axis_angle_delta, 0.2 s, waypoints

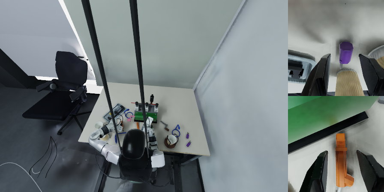R 327 -78 37, 56 -25 -79, -39 -92 1, 38. L 252 269 32, 3 29 -95, -99 16 1, 40. Camera -124 -46 1026, 63 4 -77, 9 -100 2

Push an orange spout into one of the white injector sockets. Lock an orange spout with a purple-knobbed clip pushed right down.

right position: -1.1 0.6 -2.1; rotation: 0.44 0.90 0.05 2.8; gripper: 3.8
left position: 0.1 0.6 -1.7; rotation: 0.96 0.06 -0.27 0.4; gripper: 4.0
